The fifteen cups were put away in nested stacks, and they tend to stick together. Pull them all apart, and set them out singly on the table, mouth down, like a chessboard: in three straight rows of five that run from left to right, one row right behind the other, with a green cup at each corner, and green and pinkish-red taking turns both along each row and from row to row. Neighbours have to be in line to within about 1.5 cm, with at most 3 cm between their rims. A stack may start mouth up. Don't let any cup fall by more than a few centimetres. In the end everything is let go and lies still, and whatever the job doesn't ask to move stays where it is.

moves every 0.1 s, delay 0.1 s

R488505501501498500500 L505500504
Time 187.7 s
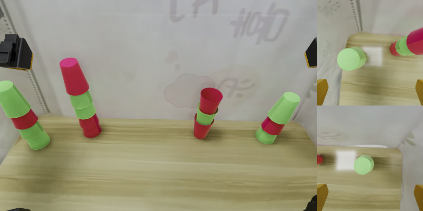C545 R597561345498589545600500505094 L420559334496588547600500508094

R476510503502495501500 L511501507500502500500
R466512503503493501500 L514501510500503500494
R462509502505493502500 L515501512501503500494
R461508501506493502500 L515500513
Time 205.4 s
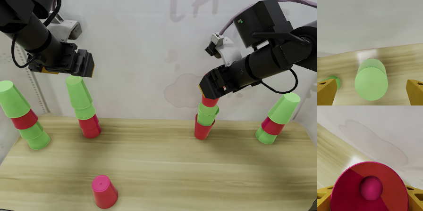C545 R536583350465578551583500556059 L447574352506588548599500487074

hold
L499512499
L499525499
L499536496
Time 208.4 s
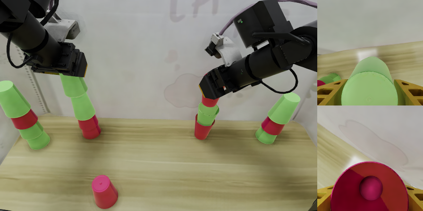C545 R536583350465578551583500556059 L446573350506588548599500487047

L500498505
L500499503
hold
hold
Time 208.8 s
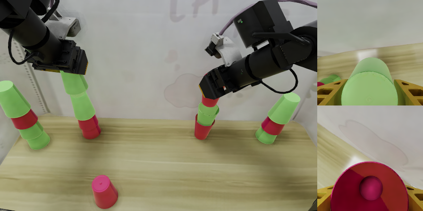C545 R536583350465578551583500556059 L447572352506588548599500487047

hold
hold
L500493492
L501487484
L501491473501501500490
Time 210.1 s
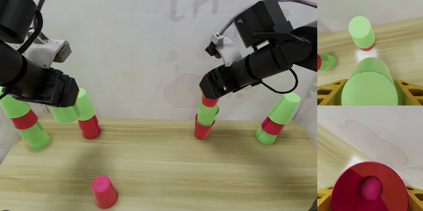C545 R536583350465578551583500556059 L448574326508587549599500483047

L501523457498502501490
L500518468
L500521469
L500526467498500501490
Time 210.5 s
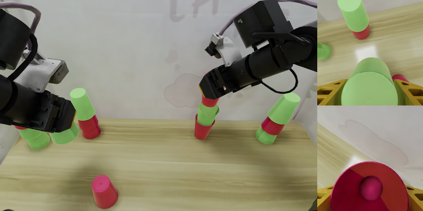C545 R536583350465578551583500556059 L450579313510587548598500479047

L499530461
L497522472
L497528477499498501490
L497536479
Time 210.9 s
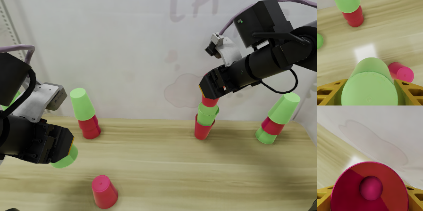C545 R536583350465578551583500556059 L450584304512586549597500476047

L497544476
L496532485500497501490
L495534493500496500490
L495541498500497501490
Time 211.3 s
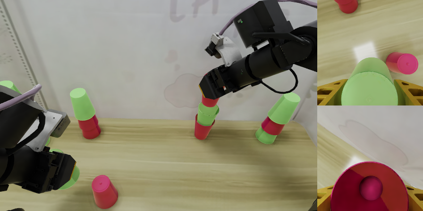C545 R536583350465578551583500556059 L451594299513587548597500475047

L496547496
L496538496
L497533498
L498530499
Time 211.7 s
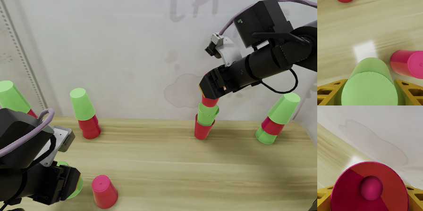C545 R536583350465578551583500556059 L450605298512587548597500476047

L497530498
L497526498
L498522499
L498520499
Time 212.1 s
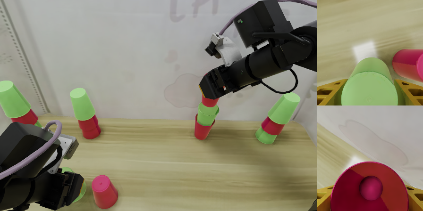C545 R536583350465578551583500556059 L450612298512587548597500476047

L498519499
L497518499
L497518499
L497518498
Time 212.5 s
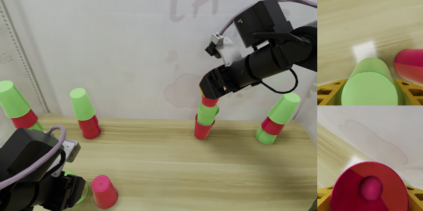C545 R536583350465578551583500556059 L450615298512587548597500476047

L498515498
L498512499
L498510499
L497510499
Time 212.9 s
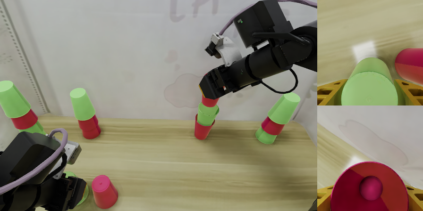C545 R536583350465578551583500556059 L450616298512587548597500476047

L497510499
L497510499
L498507499
L499504500
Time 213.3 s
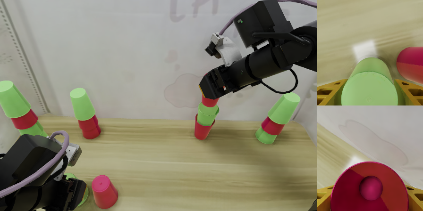C545 R536583350465578551583500556059 L450618298511587547597500476047

hold
hold
hold
hold
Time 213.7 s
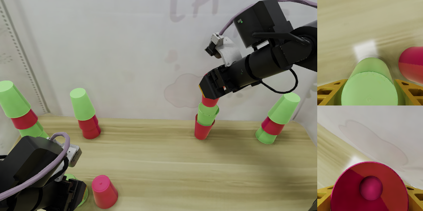C545 R536583350465578551583500556059 L450619298511587548597501477047

R496496496500500502490 L500500500500500499514
R492493492499501504490 L500500500500500499513
R491491490498502508490 L502494501501501499509
R490489490498503513490 L503489502502501498500
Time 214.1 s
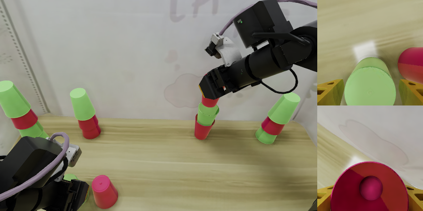C545 R536583350464579550583502556059 L450619298511587548597500477058

R491488490497503517490 L503479503502500498500
R492490489496503520490 L503469504503500497500
R494497488494503520490 L503460504503500497500
R495500489492504520490 L503458503
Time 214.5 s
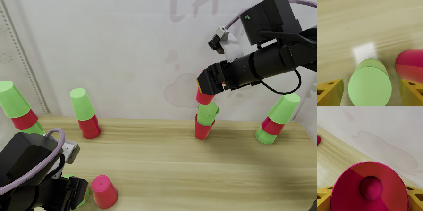C545 R533579349453572551583517553059 L450613298513586550597499477059

R496501489492503520490 L505455504500501493500
R496500489492503520490 L508452506500501487500
R497500489493502515490 L509462504500502488500
R496500489493502516490 L522471507500506485500
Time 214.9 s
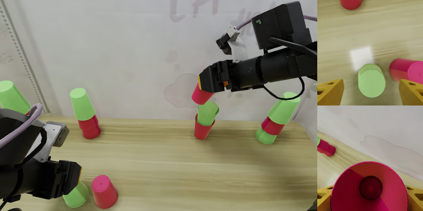C545 R532578348443565550581534549059 L450600301517583553598492482059

R496499491493502518490 L531475512499507481500
R497500490492503519490 L535474518499505477500
R497500489491503520490 L537474518500505474500
R496500488491503520490 L537476516499505473500
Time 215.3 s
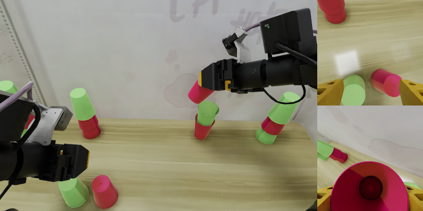C545 R531577347434555550575549545059 L458594307534578553594474478059

R497500489491503520490 L536477515498504472500
R497501489491502520490 L535481514497504472500
R497502489490502520490 L534484513496503472500
R497502488490502520490 L533489511494503473509
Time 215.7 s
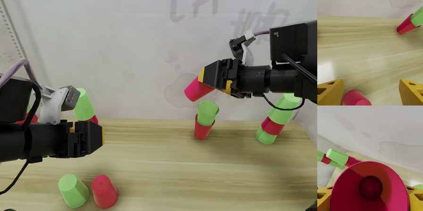C545 R529575347425543551565565540059 L469586315555562556583451473059

R497502488490502521490 L531491510492503474509
R498502489489502520490 L530492510492503474510
R499503489489502520490 L530492510492503474506
R499503490489503520490 L530493510491503474509
